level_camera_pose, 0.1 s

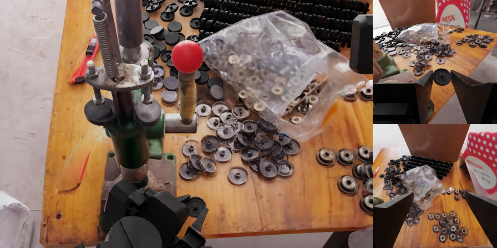R 270 405 400, -4 65 76, 100 1 4, 86. L 7 616 269, 57 39 72, 78 4 -63, 27. Camera 686, 0 83 56, 100 0 0
R567601350496565576600501504086 L502654317557539572578504437027

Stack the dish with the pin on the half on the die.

L488653318553538576581503442022
